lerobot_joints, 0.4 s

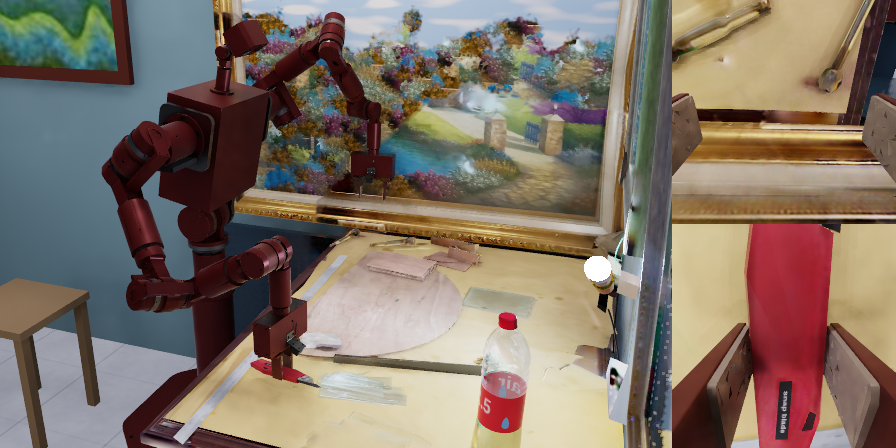R joints 144 -61 -87 -76 22 121 -1, 417 -503 43, 0 0 -100, -17 -98 0, 31. L joints 137 -107 -51 -114 -71 -46 -17, 333 419 161, 0 -2 -100, -100 -4 0, 74. Camera 973 -1672 853, -32 88 -34, 94 35 0
{"right_j1.pos": 144.2, "right_j2.pos": -61.3, "right_j3.pos": -87.2, "right_j4.pos": -75.6, "right_j5.pos": 21.9, "right_j6.pos": 121.1, "right_j7.pos": -0.6, "right_grip.pos": 42, "left_j1.pos": 136.9, "left_j2.pos": -107.0, "left_j3.pos": -50.6, "left_j4.pos": -113.8, "left_j5.pos": -71.0, "left_j6.pos": -45.6, "left_j7.pos": -17.3, "left_grip.pos": 100}

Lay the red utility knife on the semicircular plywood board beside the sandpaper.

{"right_j1.pos": 146.5, "right_j2.pos": -71.7, "right_j3.pos": -92.0, "right_j4.pos": -80.8, "right_j5.pos": 17.9, "right_j6.pos": 126.1, "right_j7.pos": 8.9, "right_grip.pos": 0, "left_j1.pos": 136.9, "left_j2.pos": -107.0, "left_j3.pos": -50.6, "left_j4.pos": -113.8, "left_j5.pos": -71.0, "left_j6.pos": -45.6, "left_j7.pos": -17.3, "left_grip.pos": 100}
